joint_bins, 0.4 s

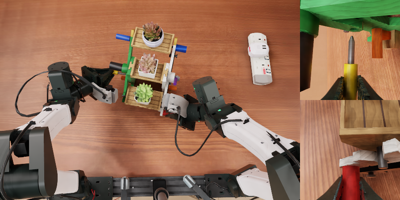R joints 25 83 32 -8 -34 -43, 233 -44 60, 16 68 -71, 97 -23 0, 17. L joints 3 92 34 20 45 102, 369 154 102, 61 -67 -44, -49 12 -86, 13. Camera 27 19 880, 30 0 -95, -3 -100 -1

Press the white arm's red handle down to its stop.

129 128 126 133 131 128 30 128 128 128 128 128 128 0
